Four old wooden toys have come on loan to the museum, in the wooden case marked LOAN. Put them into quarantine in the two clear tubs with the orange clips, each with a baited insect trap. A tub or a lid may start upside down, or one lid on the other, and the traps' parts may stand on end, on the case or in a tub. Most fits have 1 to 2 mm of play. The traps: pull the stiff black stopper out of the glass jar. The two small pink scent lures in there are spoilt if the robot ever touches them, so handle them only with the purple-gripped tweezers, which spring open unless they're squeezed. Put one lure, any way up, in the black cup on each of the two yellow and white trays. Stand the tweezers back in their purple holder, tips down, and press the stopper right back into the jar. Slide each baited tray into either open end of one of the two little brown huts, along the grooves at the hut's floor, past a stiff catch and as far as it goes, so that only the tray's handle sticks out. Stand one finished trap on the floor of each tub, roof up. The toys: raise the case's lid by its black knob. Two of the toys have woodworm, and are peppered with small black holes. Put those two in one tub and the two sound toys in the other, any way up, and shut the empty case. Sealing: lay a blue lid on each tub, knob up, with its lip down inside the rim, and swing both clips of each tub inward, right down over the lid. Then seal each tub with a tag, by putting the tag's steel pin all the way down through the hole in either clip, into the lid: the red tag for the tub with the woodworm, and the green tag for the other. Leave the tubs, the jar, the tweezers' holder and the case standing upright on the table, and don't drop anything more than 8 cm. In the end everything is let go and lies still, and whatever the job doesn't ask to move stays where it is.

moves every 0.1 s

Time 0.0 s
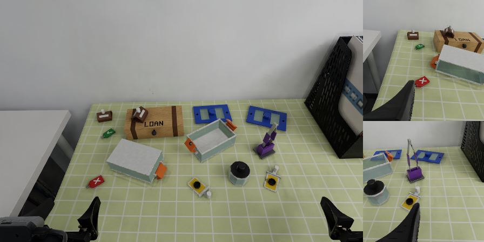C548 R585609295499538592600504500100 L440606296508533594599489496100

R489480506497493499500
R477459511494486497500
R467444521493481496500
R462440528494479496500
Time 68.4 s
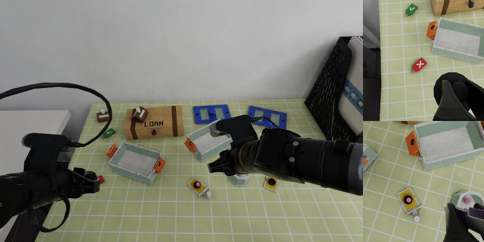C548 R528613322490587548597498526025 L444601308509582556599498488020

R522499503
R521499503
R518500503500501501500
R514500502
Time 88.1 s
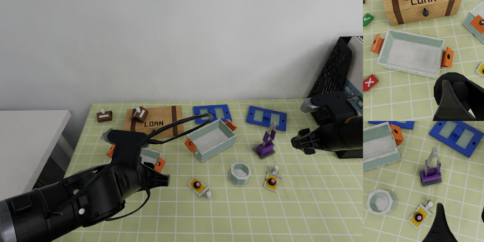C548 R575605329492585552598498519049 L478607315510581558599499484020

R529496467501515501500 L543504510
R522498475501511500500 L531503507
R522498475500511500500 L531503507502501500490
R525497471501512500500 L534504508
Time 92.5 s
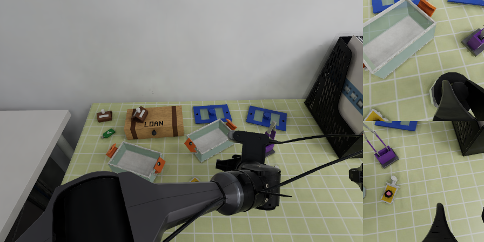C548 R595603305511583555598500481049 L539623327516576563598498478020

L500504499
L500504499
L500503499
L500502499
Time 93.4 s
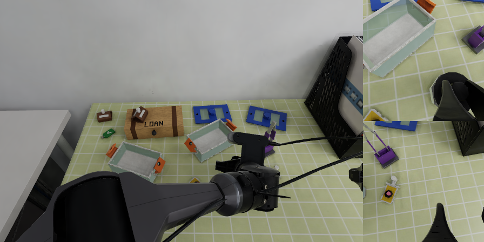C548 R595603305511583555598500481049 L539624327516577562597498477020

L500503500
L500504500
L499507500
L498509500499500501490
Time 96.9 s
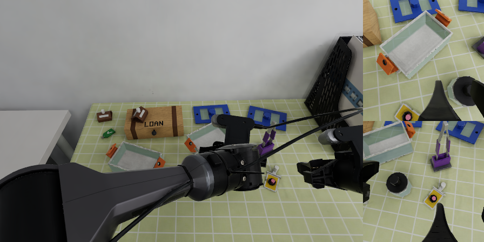C548 R569605313485577561598506517049 L527612330515578560597500477037

R470513508502490502500 L474497516498501500493
R466516507502488502500 L472496518498501499493
R460518508503486503500 L467496521498501500495
R471514505502490502500 L475497516
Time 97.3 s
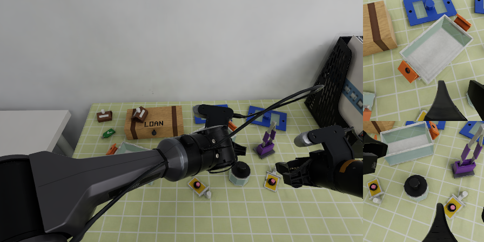C548 R559609316475576561595508529049 L518612336514580558597500477030

R469515502502490502488 L475497515
R466517501502489502488 L472497517499502499500
R459520500503487502493 L466496521498502499500
R471515500502491502500 L475496516
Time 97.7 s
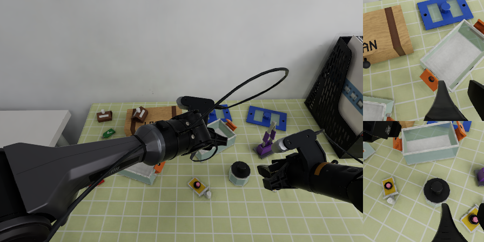C548 R548613317466573559591509541038 L508611343514581556597499477030

R471516497503492502500 L475496515
R468519495503490501500 L473497517499501500500
R461523493503488501500 L467497521
R472517494503492501500 L475497515
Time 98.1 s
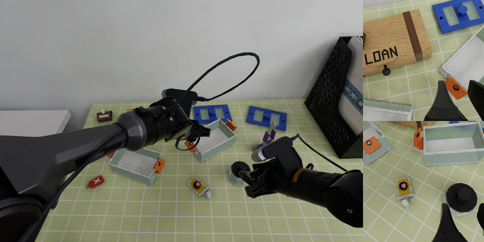C548 R537618317459571557586509550038 L499611349513583554597500477030

R473517492504492501492 L475496515499501499500
R471521489504491500492 L472495517
R466525486505489499500 L467495522499502499500
R476518489504492499500 L477494517
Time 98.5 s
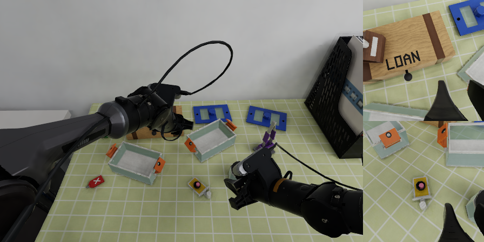C548 R527623314453568556580507559030 L489612354513585552597499476030

R478519487506492499500 L477493518500501499500
R476522483507491498500 L475494520
R472527479508489497500 L468495524500501499500
R481519485506492498500 L476497517
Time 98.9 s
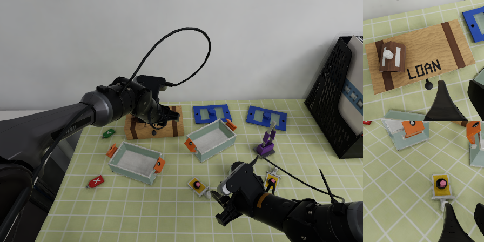C548 R519629310448565555574501567030 L480610361514585551597499475030

R492511492504496499500 L476498517499501500500
R499505496 L473498519
R502505496 L469499521498501501500
R502505495 L475500516
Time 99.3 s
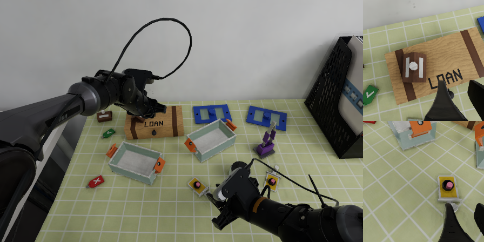C548 R517630309447564556573500569030 L472610367514585550597499475030

R502505496 L479500512497500500500
R502504497 L482499510
R501503498 L484499510
L485500509498500500500
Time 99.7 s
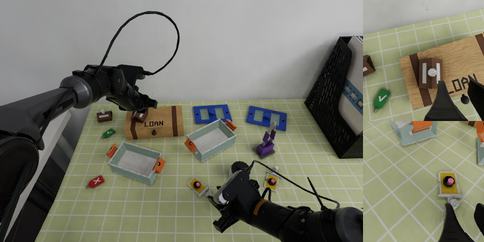C548 R518631309448564556572499569030 L466610371515586549597498475030

L488500507
L490500505
L492499504
L492499504
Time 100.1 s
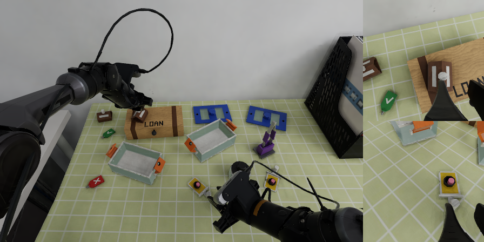C548 R518631309447564556572499569030 L463610373514587548597498475030

L492499504
L492500504
L495500502
L498500501
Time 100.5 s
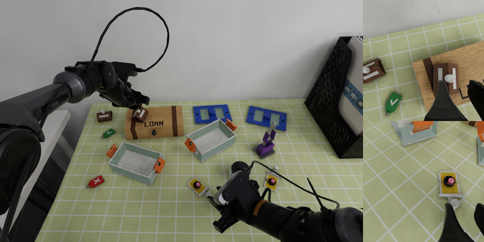C548 R518631308447564556572499569030 L461610375514587548597498474030

hold
hold
R497506504 L501505502499500500500
R495510506 L502510504
R493511508499501501500 L503513505
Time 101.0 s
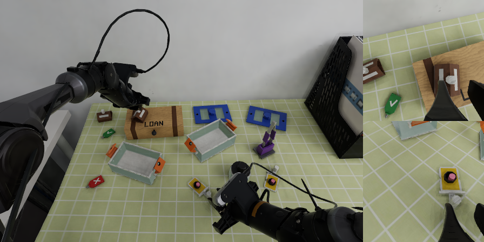C548 R518635309449566555572498569030 L461612375514587547597498475030

R490507509 L503512505
R491503509 L502507506
R492501509 L502504507
R492501508 L503504507
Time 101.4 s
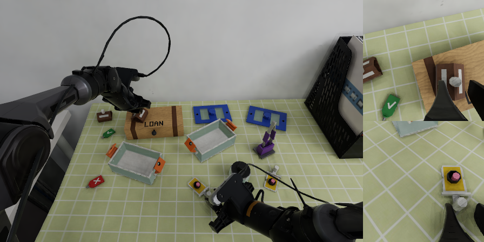C548 R516638310449566555573499569030 L461616376514588545597498475030

R492502509 L503505507
R492502509 L504505507
R493501509 L504504506
R494499507 L504502505
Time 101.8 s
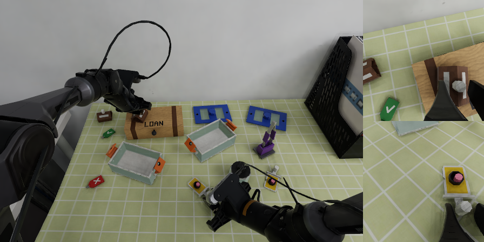C548 R515640311449566555573499569030 L461618377514588545597498475030

R495497506 L504499504
R495496505 L504498503
R496496505 L504497503
R496496505 L504497503
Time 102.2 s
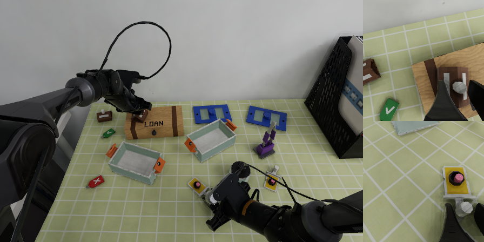C548 R515640311449566555573499569030 L461619377514588546597498475030

R496495505 L504497503
R497496504 L503498503
R498498502 L501498502
hold
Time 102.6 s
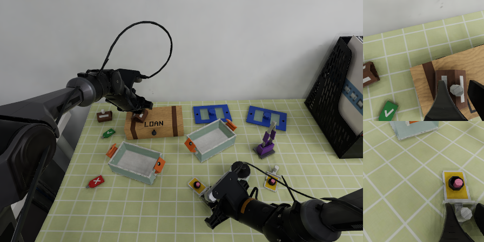C548 R514639312448565556573500569030 L462618378514587547597498474030

hold
hold
R500500500500500500469 L500500500500500500470
R500500500500500500469 L500500500500500500470
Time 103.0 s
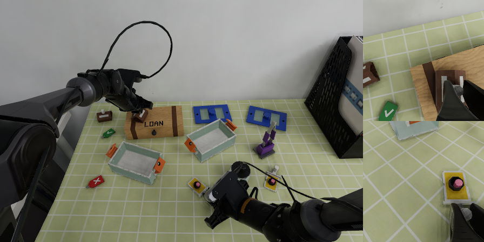C548 R514639312448565556573500569014 L462618378514587547597498474014

R500500500500500500484 L500500500500500500484
R500500500500500500489 L500500500500500500489
R500500500500500500489 L500500500500500500489
R500500500500500500489 L500500500500500500489
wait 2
R500489500 L500489499
R501478500 L500479499
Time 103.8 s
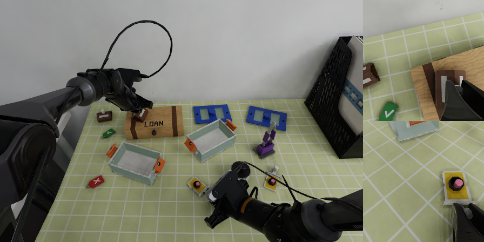C548 R514637312447564556572500569011 L462617379514587547597498474011

R505471503499500496490 L502467494499504500490
R510471506498499491490 L503459487498507501490
R516489510494497484490 L508470477499514501490
R520506511492495480490 L511485469499520501490
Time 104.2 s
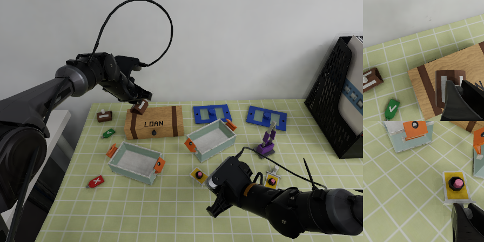C548 R516630316453570554571494570011 L464606376519586547594498465011

R520516508489491480490 L514499465498524501490
R517518504487488482490 L515506463498525501490
R512516500486486486490 L514507463498525501490
R507512497489486491490 L509504473499518501490
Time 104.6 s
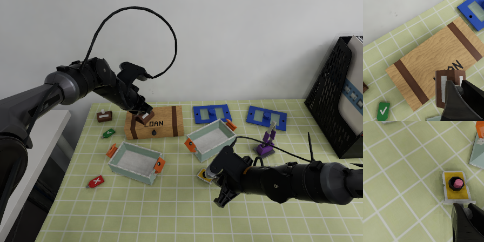C548 R521634320461583541562490578011 L470607365530587540581498442011

R503509495488483494490 L509503473499518501490
R496502496488481500490 L510504469498519500490
R492498496488478503490 L513505463498524500490
R489492496490476507490 L514506461498525500490
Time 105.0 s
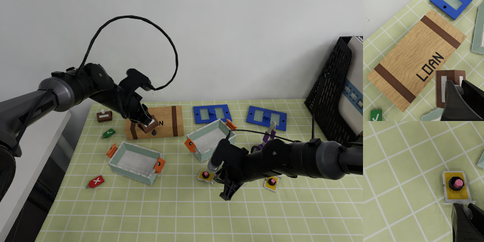C548 R521634322456586525546497589011 L474608357538587532567498426011

R485487496492476510490 L515505461498526501490
R484480499496477514490 L515505461498526501490
R483476500498477516490 L516505460498527500490
R483472502501479518490 L517506459498527500490
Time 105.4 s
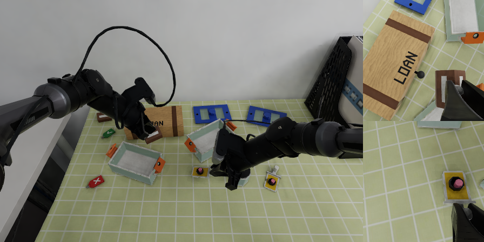C548 R518628324442581511524504597011 L477609347545587522545500411011

R483470503503480519490 L518506457497527500490
R478472502504483517490 L517505460497525500490
R476476501504487515490 L514504465497522500490
R475480499502490512490 L511503470498518500490
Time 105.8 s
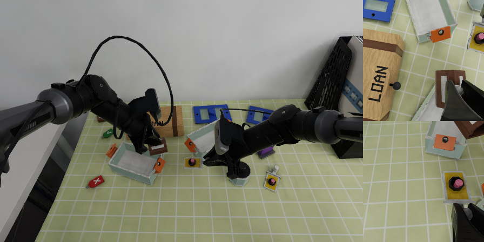C548 R512621328429570506509500600011 L482611337548587510521499402011

R480484497501492509490 L508502475498513500490
R486489495500494506490 L507502477497512500490
R491493492499496505490 L507502478497511499490
R492495491498496504490 L506502479497510499490
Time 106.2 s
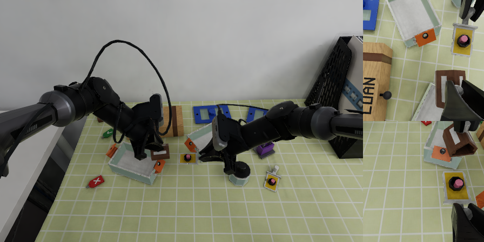C548 R510619329427568506506497600011 L484611333549587505510500401011

R493495491497497504490 L506502480497509500490
R494496491497497503490 L505501481497509500490
R494496491497497503490 L505501481497509500490
R494496493498497503490 L504501481497509500490
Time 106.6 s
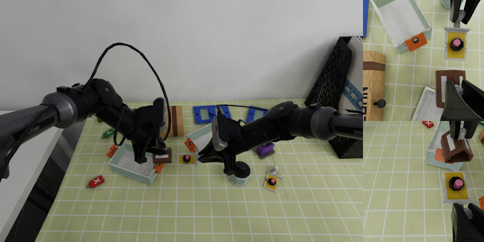C548 R509618328425566504504499600011 L486612330549587501503500400011

R496497495 L503501483497507500490
R497498497 L502501486497505500490
L500501488496503500490
L500501488496502500490
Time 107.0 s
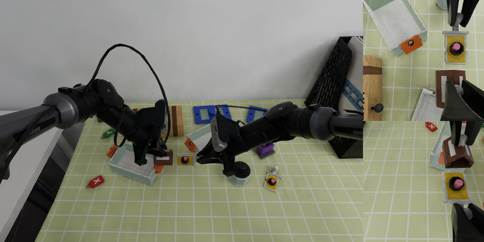C548 R508618327424565502503500600011 L486612329549587500500500400011

L500500489497502500490
L500501489497502500490
L500500491497502500490
L500500494
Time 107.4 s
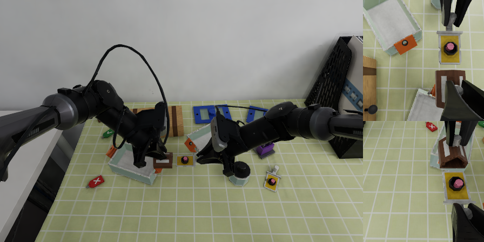C548 R508618327424565502503500600011 L486612327549587497498497400011

L500500497
hold
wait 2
R498501500499501501490
R496501499498501501490
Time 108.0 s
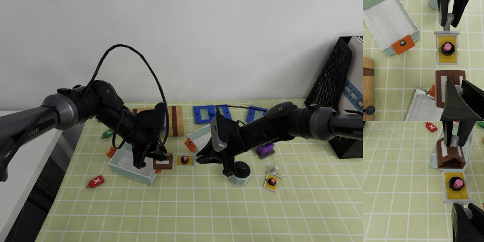C548 R508618327424565502503500600011 L486612326549587496498497400011

R495501499
R495501499
R497501500
hold
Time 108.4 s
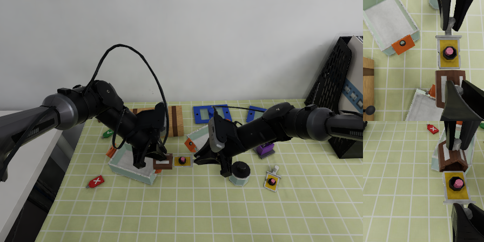C548 R506618327423564501502500600011 L486612326549587496498497400011

hold
hold
R499501501
R498501501498501500490
R498501501
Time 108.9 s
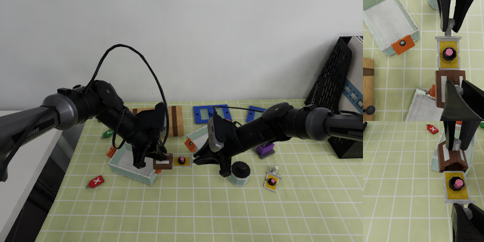C548 R506618327423564501503502600011 L486612326549587496498497400011

R498501501
R498502500
R497503500
R497503500
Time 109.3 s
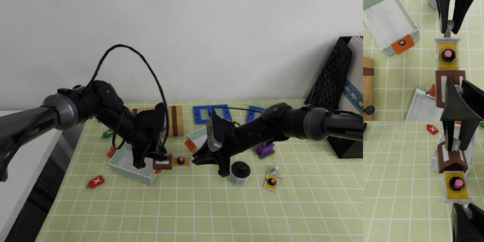C548 R505619327423564501503503600011 L486612326549587496498497400011

R496502501
R494501501
R493500501
R494500501
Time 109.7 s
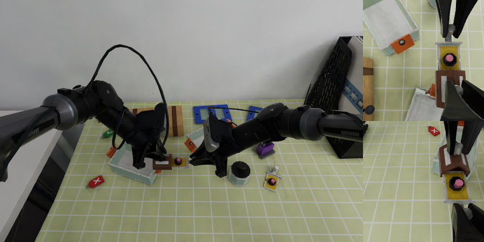C548 R503618326423564500502503600011 L486612326549587496498496400011

R495500502
R494500502500502501490
R493500502
R493500502501502502490
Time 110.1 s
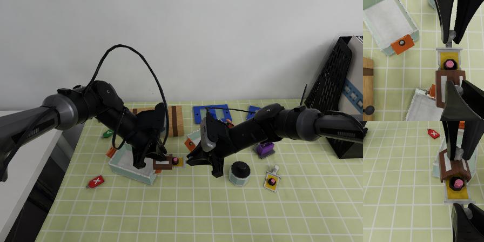C548 R501618326422563500503504600011 L486612326549587496498496400011

R493500503
R492500503
R492500502
R492500503501500501490
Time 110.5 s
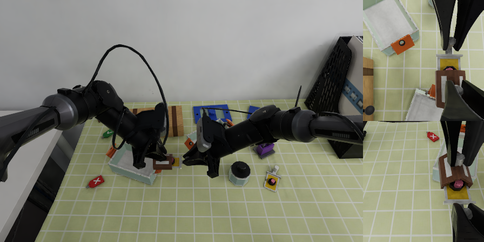C548 R499619326422562501504504600011 L486612326549587496498496400011

R492500502
R492500502
R491499501501500502490
R490499501
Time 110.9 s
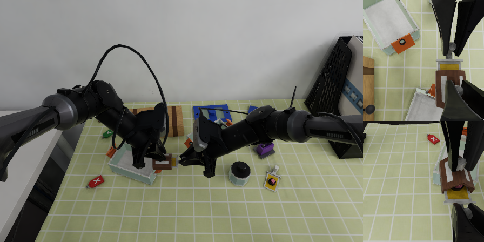C548 R496619327421561500503504600011 L486612326549587496498497400011

R491499502
R490499502
R489499501501501501490
R490499501
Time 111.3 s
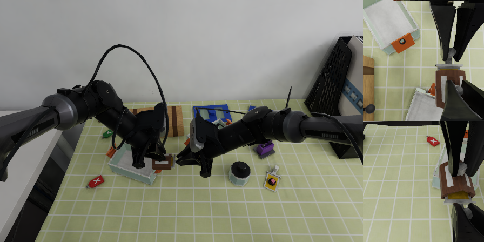C548 R494619327421561501503503600011 L486612326548587496498497400011

R492499501
R494499501
R496499501
R497499501
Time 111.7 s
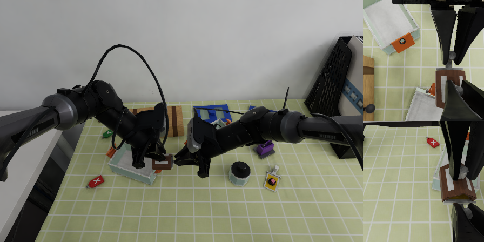C548 R493619327420561501503503600011 L486612326549587496498497400011

R498499501
R498499501
R498499501
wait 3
R499500501500500501519
R499500501500500501519
R499500500500500501515
R501501498 L498501501
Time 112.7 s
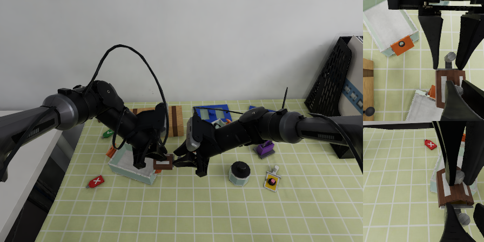C548 R492618328420560502505503600029 L486612326549587496497497400011

R501501498 L498500501
R501501497 L498500501
R501501497 L498500501
R512487498 L498476501505496500490
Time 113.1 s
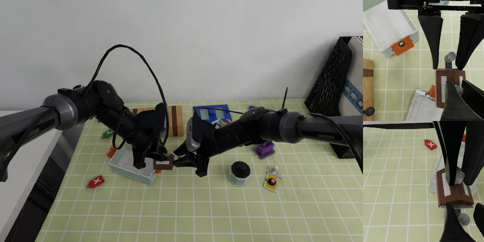C548 R492618328420560502504502600029 L486611326549587496498497400011

R524474498 L497452502510493500490
R534464496499503499500 L495438502512487500490
R543461496498507497500 L491439502511483501490
R547476493497514495500 L487457501505479502490
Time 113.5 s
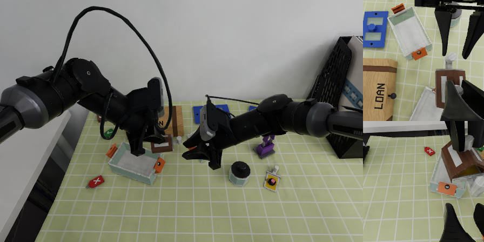C548 R501606326419559505508503600029 L487592327551585515512510401011

R550489492496519494500 L485473501502477502490
R537500495497515495500 L487488501500483502490
R538503498498518494500 L487494501499482501490
R543503498498521493500 L485495504500480501490
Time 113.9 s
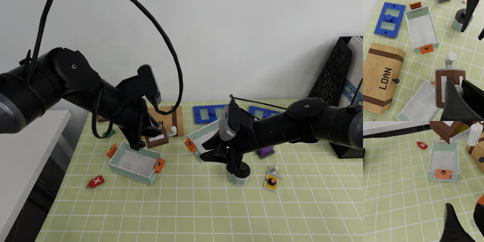C548 R512604323423562515524507597029 L484586327547585523532509406011

R536502499499518494500 L487497504500483501490
R539502500499519494500 L486499505500482500490
R543502498498521494500 L485500505500480499490
R536503499498517495500 L487501505500484499490
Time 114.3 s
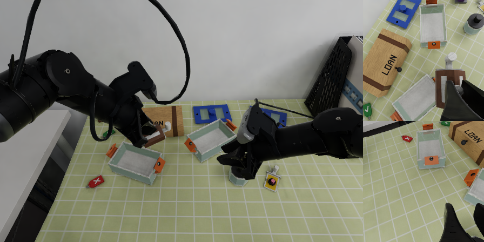C548 R522603320429566526543509590029 L482584327543585531550506414011

R539503499498519494500 L486502505500482500490
R543502498499521494500 L485504505499480500490
R536502499499517495500 L487504505499483501490
R540503499499519494500 L486505506499482501490
